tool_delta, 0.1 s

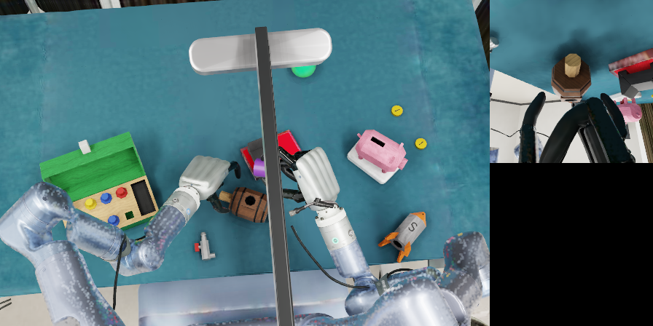R 36 1068 393, -96 17 20, 0 -77 64, 31, tips -10 93 120, -24 120 144, -25 78 85, -39 80 71, -56 81 63. L -30 1261 405, 73 65 -21, 30 -2 95, 73, tips 37 80 134, 53 144 142, 40 78 77, 54 79 64, 69 81 54. Camera 1331, 0 94 35, 100 0 0

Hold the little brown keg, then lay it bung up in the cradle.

R500500500500500500469t500500500 L504500509505509502508t500501499i500500500m500500500
